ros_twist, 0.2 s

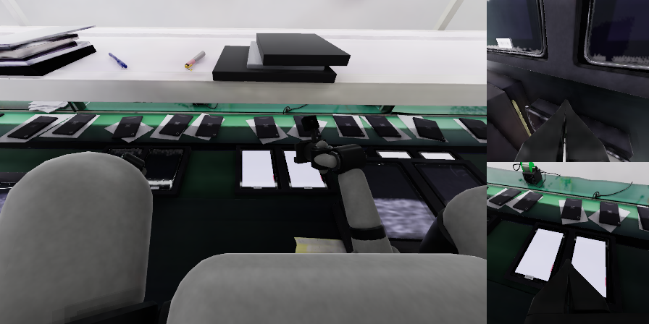R 560 -139 192, 79 19 -58, 24 -97 0, 0. L 427 526 19, -4 43 -90, 1 -90 -43, 0. Base. Camera 65 61 638, 69 0 -72, 0 -100 1

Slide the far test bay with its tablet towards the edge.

right_twist: {linear: {x: 0.000, y: 0.000, z: 0.000}, angular: {x: 0.00, y: 0.00, z: 0.00}}
right_gripper: {position: 0.000}
left_twist: {linear: {x: 0.003, y: 0.003, z: 0.002}, angular: {x: 0.01, y: -0.01, z: -0.01}}
left_gripper: {position: 0.000}
cmd_vel: {linear: {x: 0.000, y: 0.000}, angular: {z: 0.00}}
